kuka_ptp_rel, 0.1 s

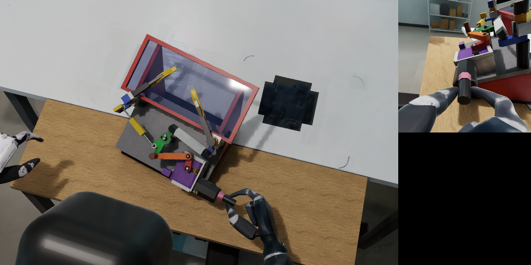R joints -4 4 -15 -27 -27 19 53, 368 -91 104, 20 95 -25, 98 -17 13, 14, tips 1 93 167, 1 131 180, -12 97 120, -32 101 120, -51 103 119. L joints 18 47 30 -44 12 11 -21, 310 324 214, 53 -50 -69, 82 8 57, 37, tips -13 106 157, -14 164 162, 5 116 106, 20 117 104, 41 119 105. Camera -16 -147 1315, 39 13 -91, 31 -95 0

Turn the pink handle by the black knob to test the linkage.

R: PTP_REL {A1 0.54, A2 0.14, A3 0.10, A4 -0.09, A5 0.11, A6 -0.39, A7 -0.14}
R: GRIP(0.0)
L: GRIP(39.7)
